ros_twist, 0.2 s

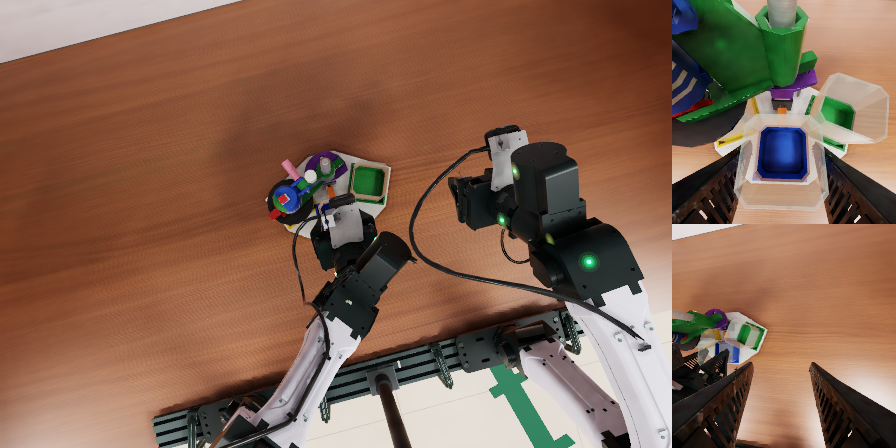R 303 -205 201, 51 13 -85, -1 -99 -16, 59. L 308 2 69, 72 -1 -70, -1 -100 1, 64. Camera 263 22 888, 4 -1 -100, -26 -97 0

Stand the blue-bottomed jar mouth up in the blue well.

right_twist: {linear: {x: 0.000, y: 0.000, z: 0.000}, angular: {x: 0.00, y: 0.00, z: 0.00}}
right_gripper: {position: 0.060}
left_twist: {linear: {x: 0.000, y: 0.000, z: 0.003}, angular: {x: 0.00, y: -0.01, z: 0.01}}
left_gripper: {position: 0.053}
